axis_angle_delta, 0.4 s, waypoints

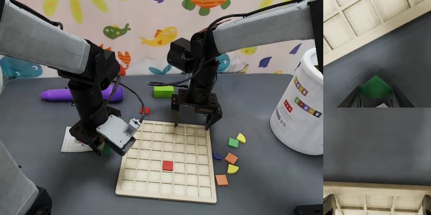R 281 -33 22, -15 8 -99, -15 -99 -5, 84. L 206 198 33, -7 -11 -99, -81 58 0, 32. Camera -151 123 521, 70 -11 -70, -9 -99 6

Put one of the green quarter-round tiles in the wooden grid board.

right position: -0.9 -1.4 -2.5; rotation: -0.64 0.76 0.10 4.1; gripper: 8.4
left position: -1.7 -2.7 2.4; rotation: 0.16 -0.01 0.99 20.9; gripper: 2.7
